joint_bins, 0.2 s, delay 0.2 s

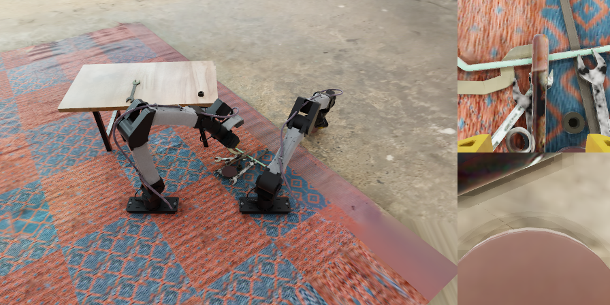R joints -34 148 128 -54 -16 -45, 489 -493 13, 37 9 -92, 23 -97 0, 78. L joints -52 85 58 -25 0 -1, 241 -91 146, 38 -49 -78, -78 -62 1, 44. Camera -741 -84 990, 73 0 -68, 0 -100 0

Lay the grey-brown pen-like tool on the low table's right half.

128 128 128 128 128 128 201 128 145 116 150 128 127 120
